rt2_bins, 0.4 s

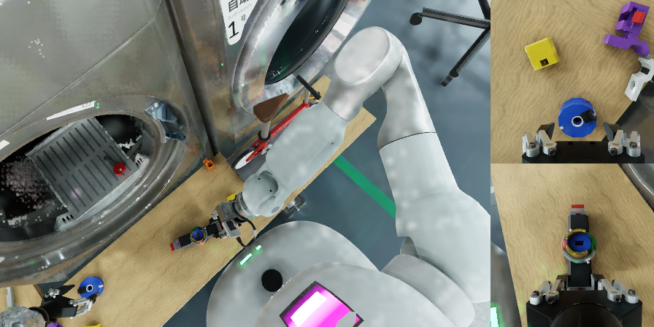R 329 36 260, 16 47 -87, 95 -31 0, 36. L 435 419 284, 15 -21 -97, 83 56 0, 75. Camera 203 13 1180, 23 -20 -95, -66 -75 0

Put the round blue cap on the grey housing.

0 128 128 128 128 128 128 204 128 127 118 128 128 127 60
